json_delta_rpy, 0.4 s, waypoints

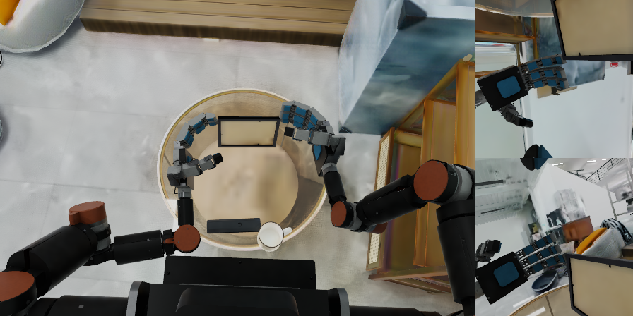R 539 -125 274, 5 99 13, -63 -6 77, 121, tips -101 -41 148, -146 -177 140, -117 -195 137, -101 -231 127. L 493 79 225, 19 -97 16, 91 12 -41, 121, tips -103 43 145, -141 180 140, -110 195 139, -89 225 132. Camera 57 -5 1236, 37 2 -93, 3 -100 -1

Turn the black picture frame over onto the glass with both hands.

{"right": {"position": {"x": 0.1, "y": 0.2, "z": 0.1}, "rotation": {"roll": 0.4, "pitch": 0.4, "yaw": 0.2}, "thumb": {"thumb_x": 0.4, "thumb_y": -0.2, "thumb_z": 0.0}, "index": {"index_x": 0.4, "index_y": 0.5, "index_z": 0.2}, "middle": {"middle_x": 0.4, "middle_y": 0.6, "middle_z": 0.2}}, "left": {"position": {"x": -5.9, "y": -2.0, "z": -10.2}, "rotation": {"roll": 0.5, "pitch": -4.4, "yaw": 0.0}, "thumb": {"thumb_x": 0.0, "thumb_y": 1.1, "thumb_z": -0.3}, "index": {"index_x": -0.2, "index_y": 0.2, "index_z": -0.1}, "middle": {"middle_x": -0.1, "middle_y": 0.1, "middle_z": 0.0}, "ring": {"ring_x": 0.1, "ring_y": -0.2, "ring_z": 0.1}}}
